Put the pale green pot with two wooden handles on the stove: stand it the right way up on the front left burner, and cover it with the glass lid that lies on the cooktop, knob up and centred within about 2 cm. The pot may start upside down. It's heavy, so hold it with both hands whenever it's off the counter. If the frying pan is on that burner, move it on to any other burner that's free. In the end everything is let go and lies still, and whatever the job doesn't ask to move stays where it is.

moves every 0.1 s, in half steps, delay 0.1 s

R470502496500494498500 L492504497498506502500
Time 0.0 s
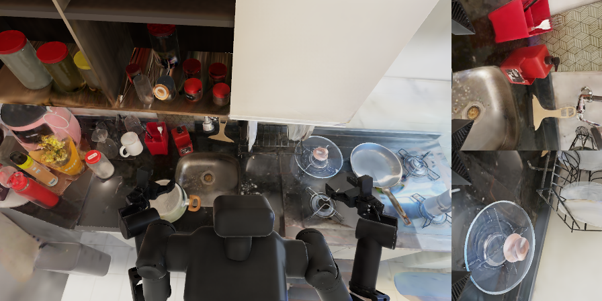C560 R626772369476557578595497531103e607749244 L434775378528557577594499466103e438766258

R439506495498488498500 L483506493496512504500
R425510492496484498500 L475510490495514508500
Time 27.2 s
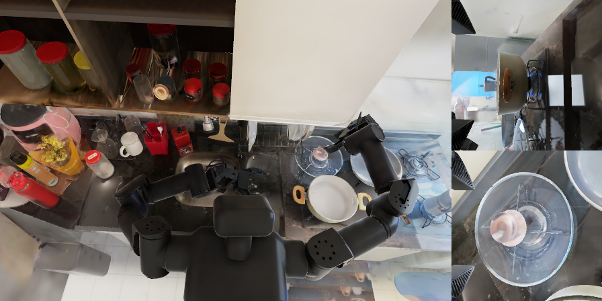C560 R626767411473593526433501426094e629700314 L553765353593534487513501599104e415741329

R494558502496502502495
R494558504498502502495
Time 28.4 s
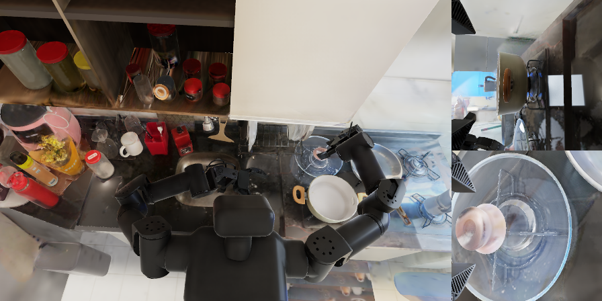C560 R625786413472593526433500426089e626708317 L553765353593534487513501599104e415741329

R496518498
R496514498498500500460
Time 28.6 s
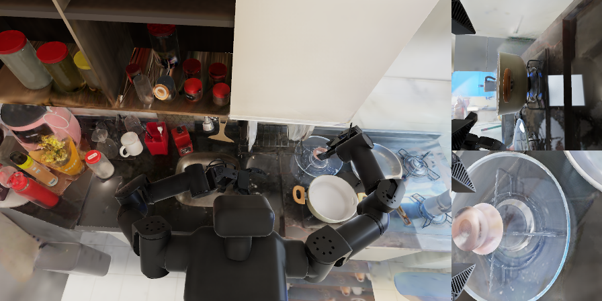C560 R625787413472593526432500426089e625708317 L553765353593534487513501599104e415741329

R496508496498500500460
R498506496500500500460
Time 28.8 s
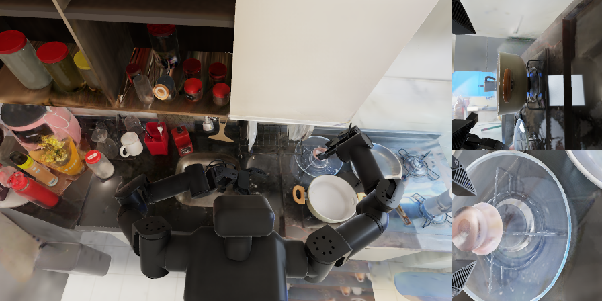C560 R624787413472593525432500426074e625708317 L553765353593534487513501599104e415741329

R500506496500500500460
R500506496498500500460
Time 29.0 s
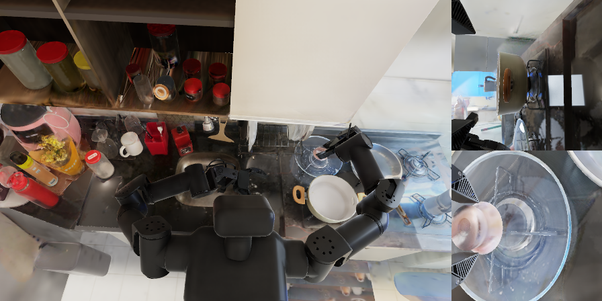C560 R624787413472593526433500426066e625708317 L553765353593534487513501599104e415741329

R500506496498500500460
R500506496
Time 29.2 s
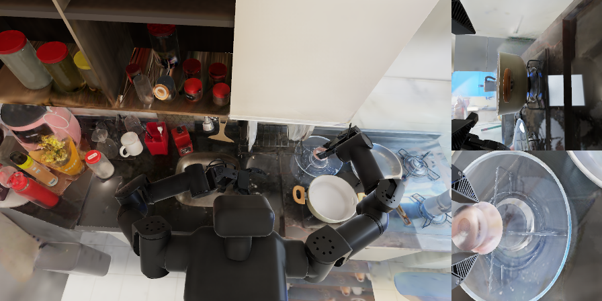C560 R624787413472593525433500426066e625708317 L553765353593534487513501599104e415741329

R500506496
R500506496
R500506498
R500506498
R500506496
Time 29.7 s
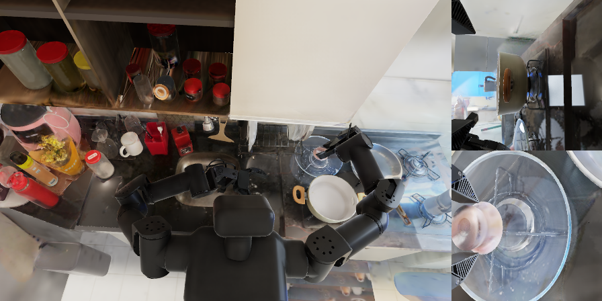C560 R624787413472593526433500426066e625708317 L553765353593534487513501599104e415741329

R500506496
R500506496
R500484498
R500462500
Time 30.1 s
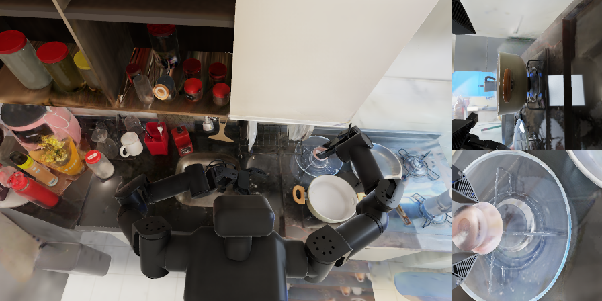C560 R624787413472593525433500426066e625708317 L553765353593534487513501599104e415741329

R500434506
R504412520
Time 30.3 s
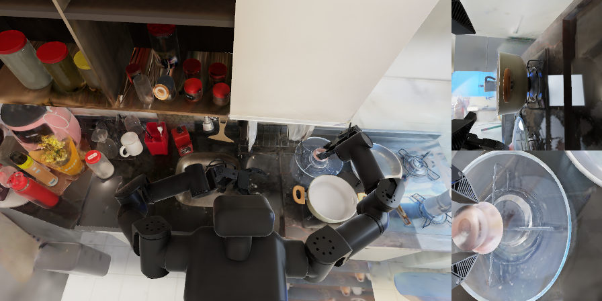C560 R624785411472593523432498426065e625707317 L553765353593534487513501599104e415741329

R522412520506500500490
R541422515506500500490
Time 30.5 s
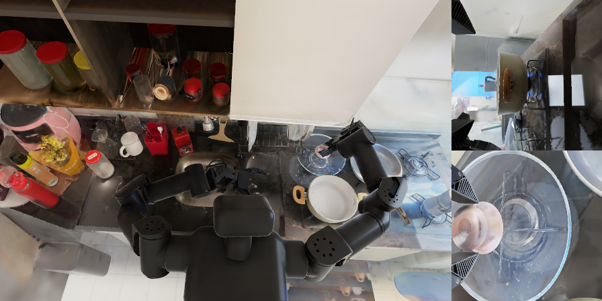C560 R625778412472593522433498426065e626705318 L553765353593534487513501599104e415741329

R548422500
R541416489
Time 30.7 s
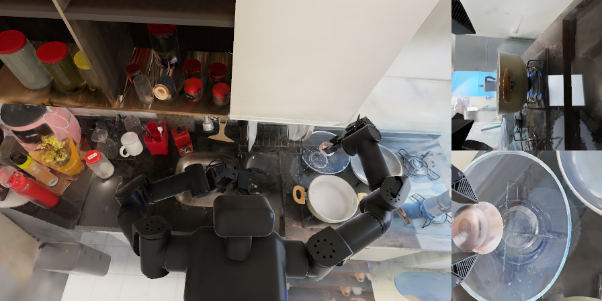C560 R629772412472593523433498426065e626702317 L553765353593534487513501599104e415741329

R519422464
R503430444
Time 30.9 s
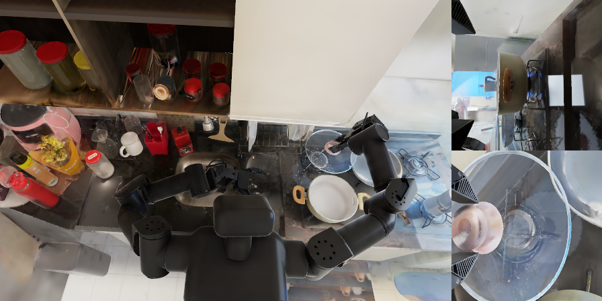C560 R633766409473593523432498426065e628700314 L553765353593534487513501599104e415741329

R495452434
R491468437
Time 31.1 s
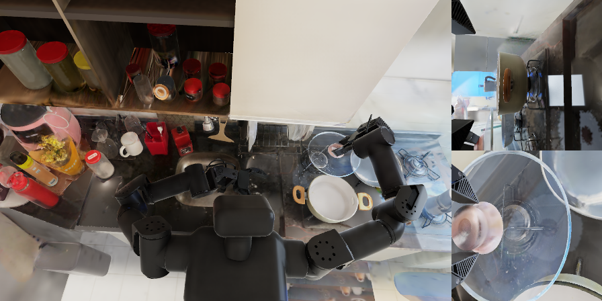C560 R633762402473593523432498427065e632698307 L553765353593534487513501599104e415741329

R491482443
R489488439
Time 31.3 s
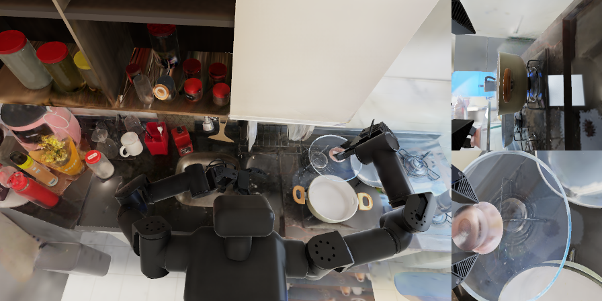C560 R632760395473593524432499427065e636697300 L553765353593534487513501599104e415741329

R489488435
R489488437
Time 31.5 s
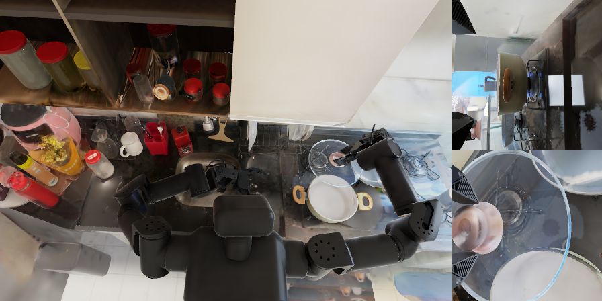C560 R630760388472593524432499426065e638696293 L553765353593534487513501599104e415741329

R489490439
R487490437
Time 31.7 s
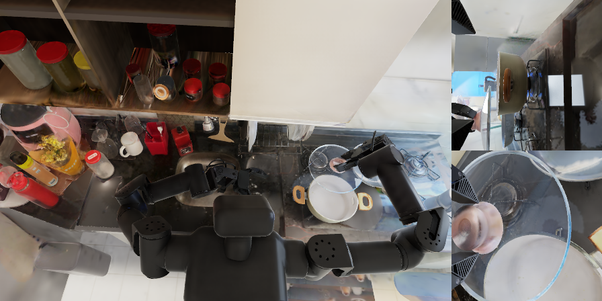C560 R629760382472593524432499426065e639695286 L553765353593534487513501599104e415741329

R487490435
R487492435
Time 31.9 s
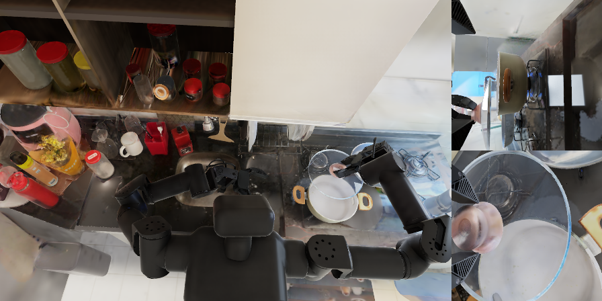C560 R628760374472593524432499426065e640694279 L553765353593534487513501599104e415741329

R485494435
R484496433
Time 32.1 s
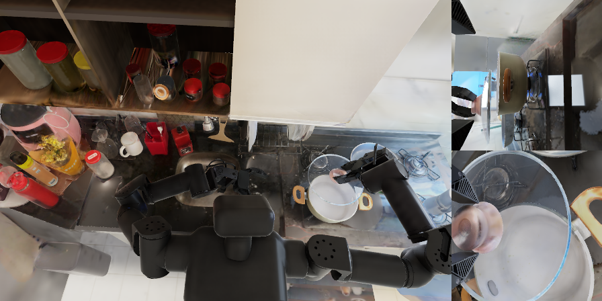C560 R626760368472593524432499426065e640692272 L553765353593534487513501599104e415741329

R485498437
R486498447
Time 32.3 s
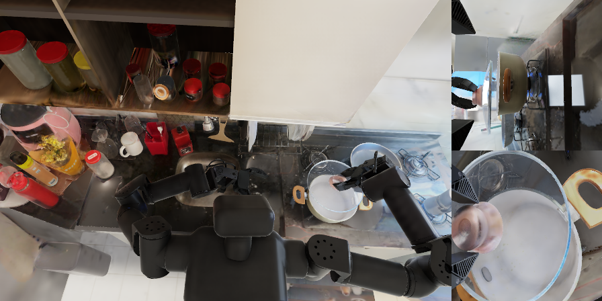C560 R624761360472593524432499426065e639691265 L553765353593534487513501599104e415741329

R487496461
R490492471
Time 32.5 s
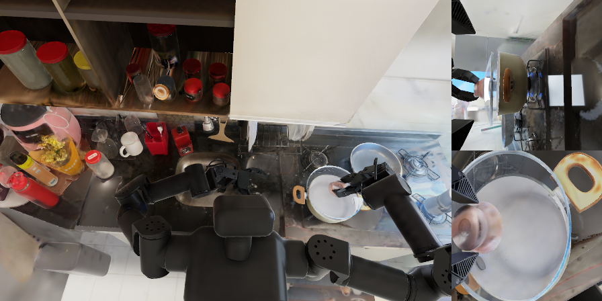C560 R623762354472593523432498427065e638690260 L553765353593534487513501599104e415741329

R495490484e492486475
R498500496e495488486
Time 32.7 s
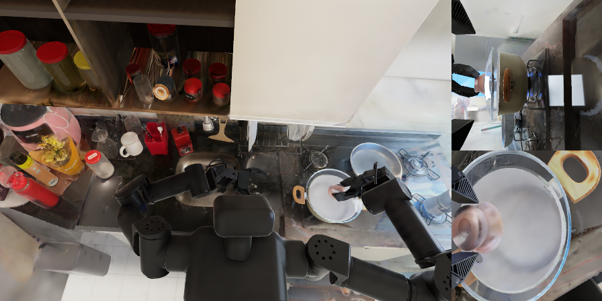C560 R622762351472593524432498427065e638689257 L553765353593534487513501599104e415741329

R500510500
R498512498
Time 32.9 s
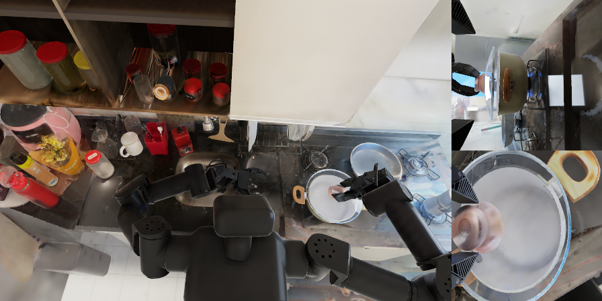C560 R622762351473593524432499427065e637688256 L553765353593534487513501599104e415741329

R498506500
R498504502
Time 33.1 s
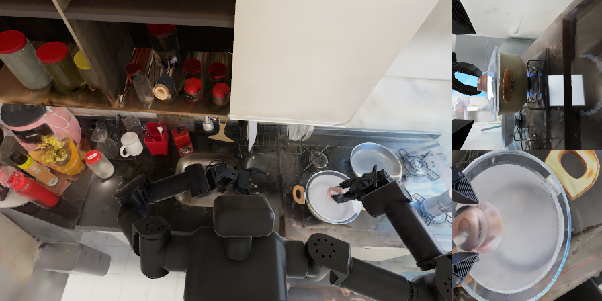C560 R622764350473593524432499426065e637688255 L553765353593534487513501599104e415741329

R498506504
R498506504
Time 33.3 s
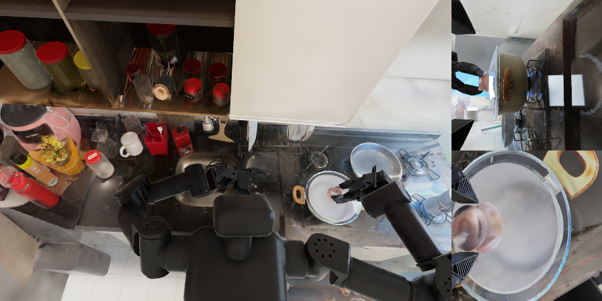C560 R622765350473593524432499426065e637688255 L553765353593534487513501599104e415741329

R500510502
R500512502
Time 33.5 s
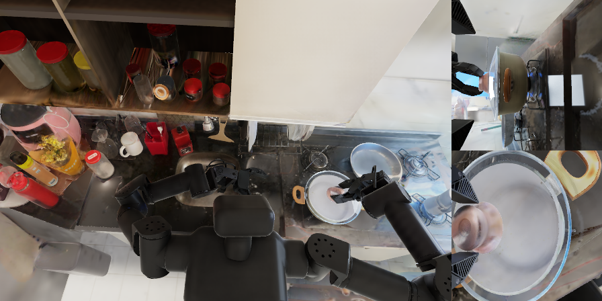C560 R622765351472593525433500426065e637688255 L553765353593534487513501599104e415741329

R500510500
R500510498
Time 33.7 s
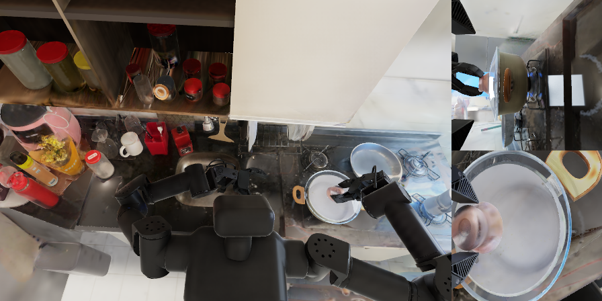C560 R622765351472593526433500426065e637688255 L553765353593534487513501599104e415741329

R500510498
R500510498
R500510498
R500510498
R500510498
R500510498
R500510498498500500524
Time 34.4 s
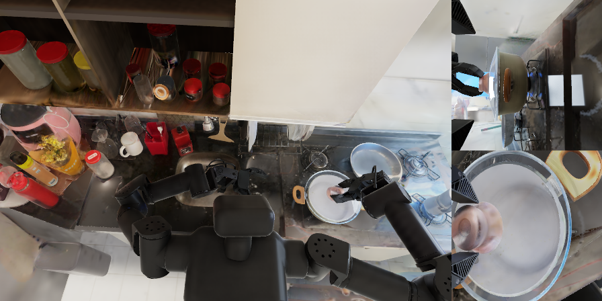C560 R622765351472593526433500426065e637688255 L553765353593534487513501599104e415741329

R500510498498500500524
R500508498498500500521
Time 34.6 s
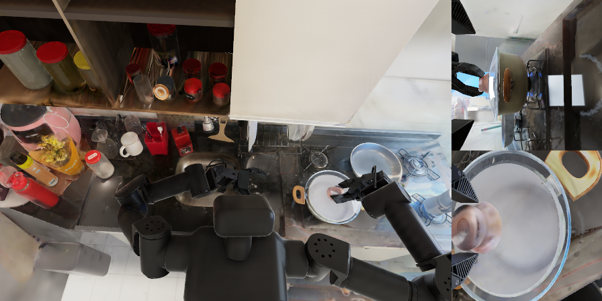C560 R621766351472593525433500426073e637688255 L553765353593534487513501599104e415741329

R502498502502500500509
hold
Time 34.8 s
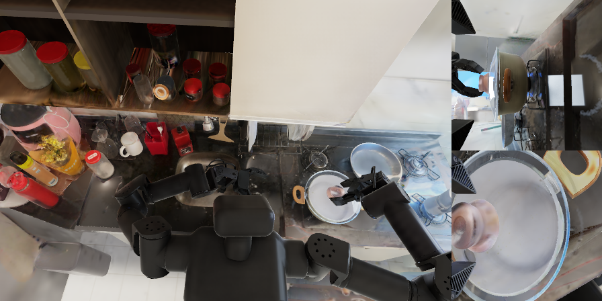C560 R621767350472593525433499426087e637689255 L553765353593534487513501599104e415741329

hold
hold
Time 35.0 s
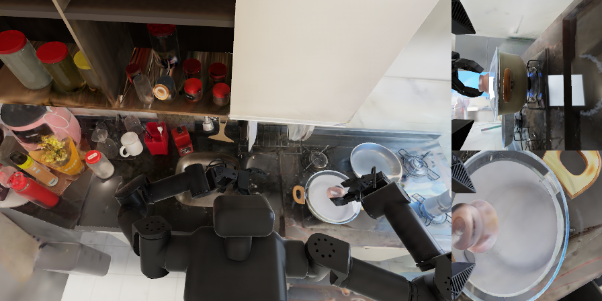C560 R622767350472593525432499426088e637688255 L553765353593534487513501599104e415741329

hold
R502464500
R506432500
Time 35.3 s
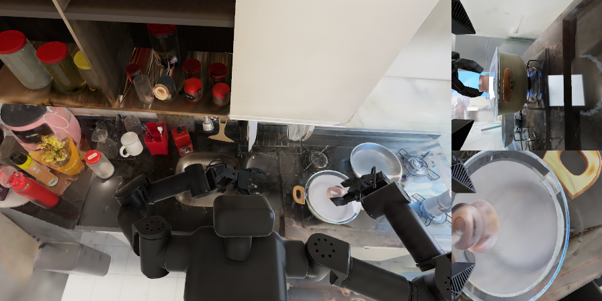C560 R621766350472593524433499426088e637688255 L553765353593534487513501599104e415741329

R537424491
R564434477
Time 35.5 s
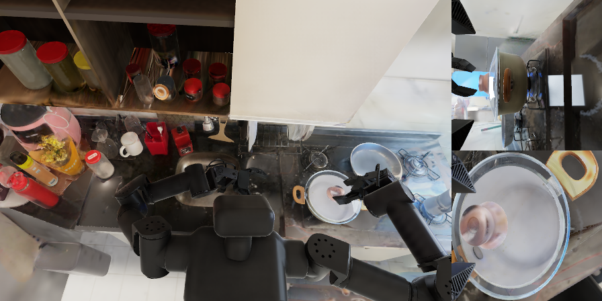C560 R623759349471593524433498426088e637688254 L553765353593534487513501599104e415741329

R564456475
R543476482e490476481
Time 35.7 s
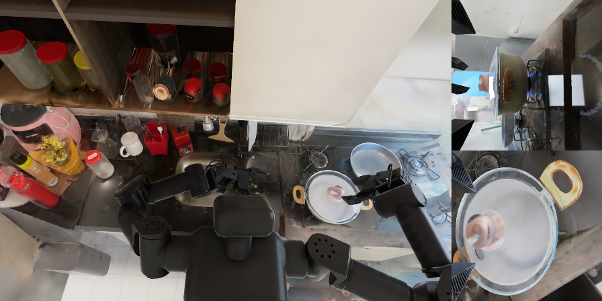C560 R629753347472593525433500426088e635686250 L553765353593534487513501599104e415741329

R527488486e493476489
R525492486
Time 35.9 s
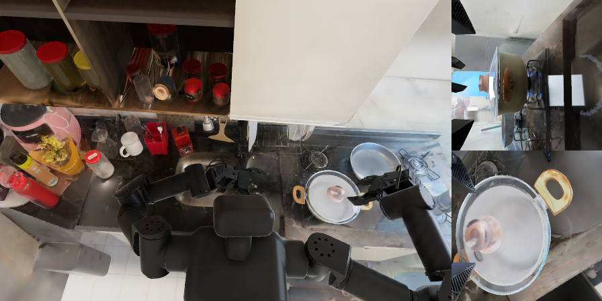C560 R633750345472592526433500426088e634684248 L553765353593534487513501599104e415741329

R519494488
R515494493
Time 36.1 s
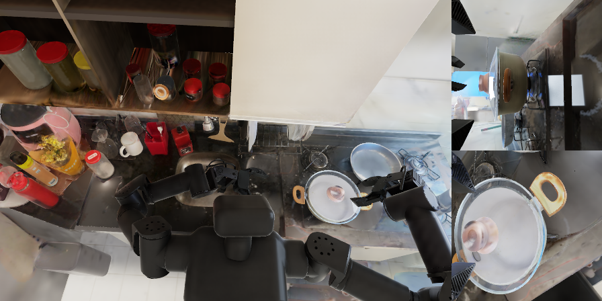C560 R635749344472593525433500426088e634683247 L553765353593534487513501599104e415741329

R513496493
R511496493
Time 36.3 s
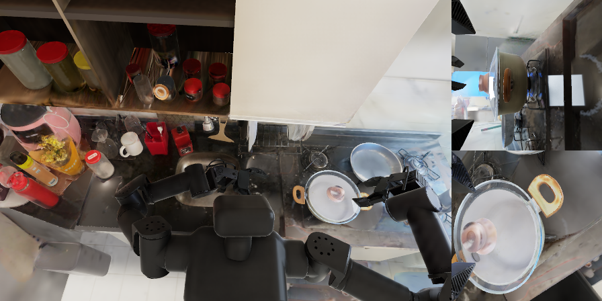C560 R636749344472593525433500426088e634683247 L553765353593534487513501599104e415741329

R511496493
R511496493
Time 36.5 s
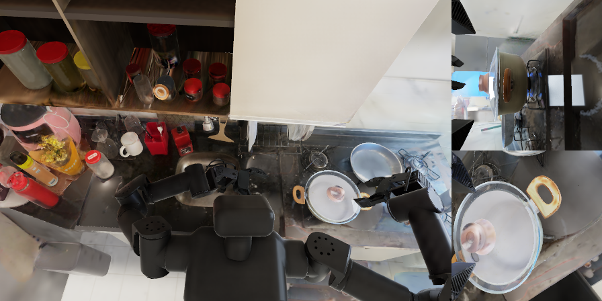C560 R637748343472593525433500426088e633683247 L553765353593534487513501599104e415741329

R512496495
R508500495
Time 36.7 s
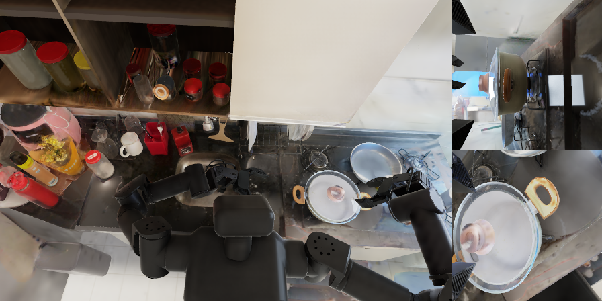C560 R638748343472593525433500426088e633683246 L553765353593534487513501599104e415741329

R502500498e498488500
Re498488502
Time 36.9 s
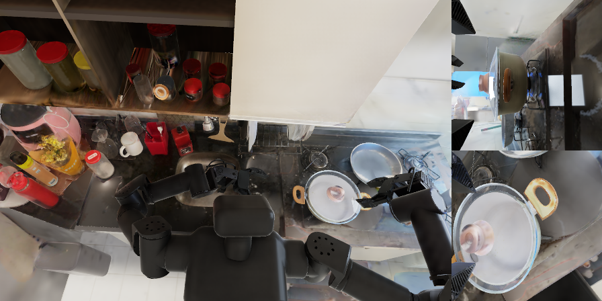C560 R638748343472593526433500426088e633682246 L553765353593534487513501599104e415741329

hold
hold
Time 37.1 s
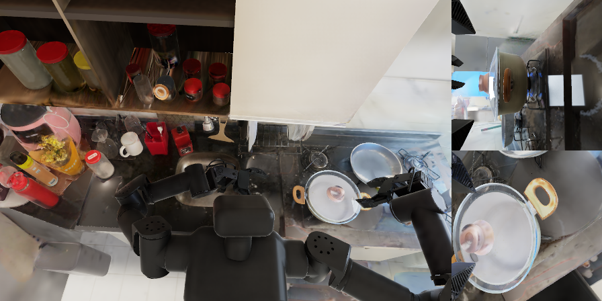C560 R638748342472593525433500426088e633681246 L553765353593534487513501599104e415741329

hold
hold
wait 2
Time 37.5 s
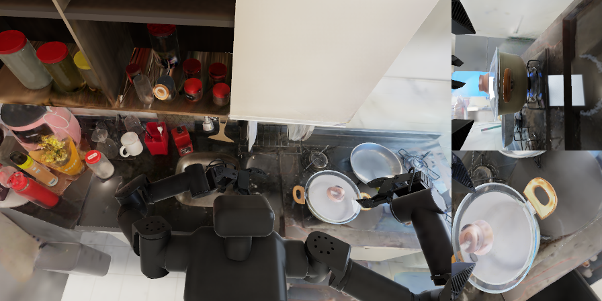C560 R639748342472593525433500426088e633681246 L553765353593534487513501599104e415741329

hold
hold
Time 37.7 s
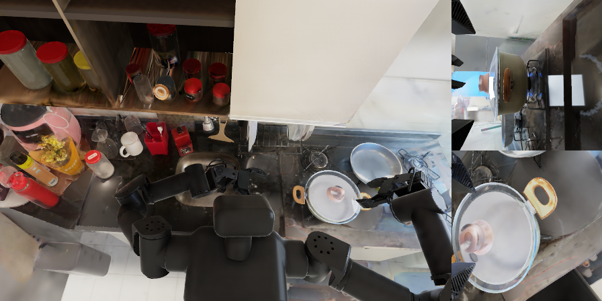C560 R639748342472593525433500426088e633681246 L553765353593534487513501599104e415741329

hold
hold
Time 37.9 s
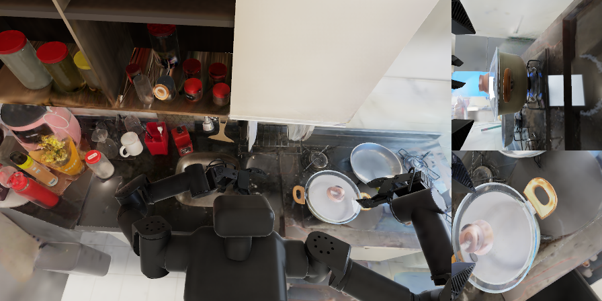C560 R639748342472593525433500426088e633681246 L553765353593534487513501599104e415741329

hold
hold
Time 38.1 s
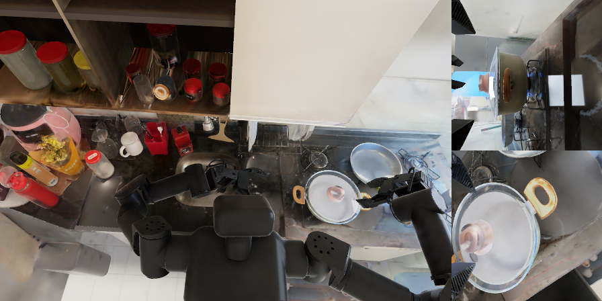C560 R639748342472593525433500426088e633681246 L553765353593534487513501599104e415741329

hold
hold
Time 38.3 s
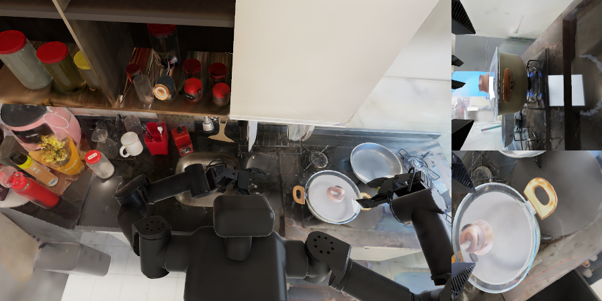C560 R639748342472593525433500426088e633681246 L553765353593534487513501599104e415741329

hold
hold
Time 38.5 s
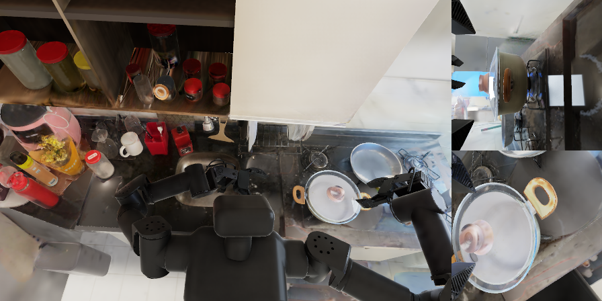C560 R639748342472593525433500426088e633681246 L553765353593534487513501599104e415741329

done
